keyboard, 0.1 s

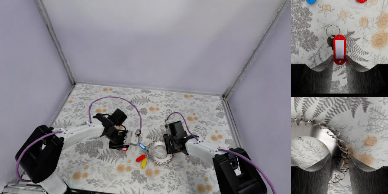R 166 829 364, -15 88 44, 97 4 24, 33. L -105 793 355, 42 91 -4, -11 0 -99, 22. Camera 847, 3 74 67, 100 -3 0

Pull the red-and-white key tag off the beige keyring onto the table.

R> x33 L> a10 r1 w7 q1 x22
